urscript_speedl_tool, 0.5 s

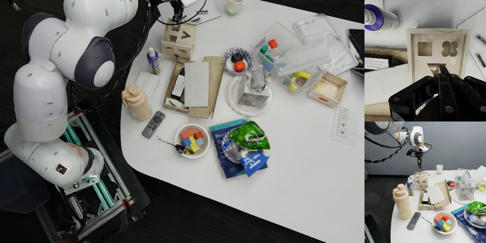R -11 862 700, 0 100 0, 22 0 98, 0. Camera 1076, 0 96 28, 100 0 0

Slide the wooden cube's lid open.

speedl(in_tool([0.044, 0.000, 0.058, 0.00, 0.00, 0.00]), a=5)
rq_move(255)
